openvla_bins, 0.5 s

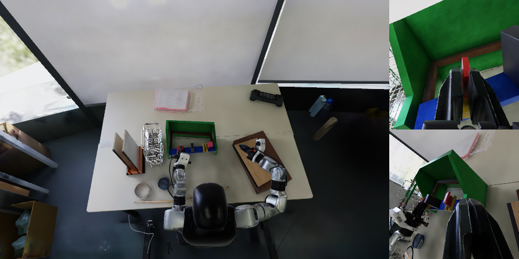R 234 83 1080, -65 -49 58, 66 2 75, 0. L -66 101 1162, 6 -84 54, 94 22 24, 6. Camera 1175, -2 -49 -87

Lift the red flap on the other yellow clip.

128 128 128 128 128 128 0 126 126 126 126 149 107 0
